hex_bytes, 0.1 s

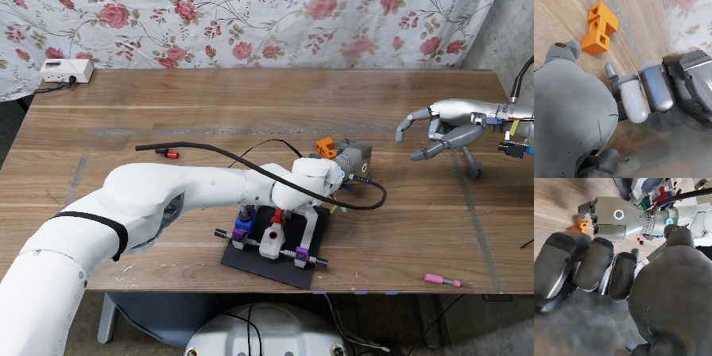R 279 603 464, -66 68 -32, 22 -23 -95, 43, tips -55 -127 240, -53 -180 241, -18 -133 140, 0 -134 138, 15 -145 126. L 170 813 580, -32 57 76, 90 -5 42, 39, tips -65 139 220, -65 188 221, -27 150 121, -12 153 121, 8 162 108. Camera 866, 0 84 55, 100 0 0

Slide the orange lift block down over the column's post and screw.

80080080080080080084380080080080080080080080080080080080080080080080683D85E8008008008F6800800800800800800800800800800800800800800800
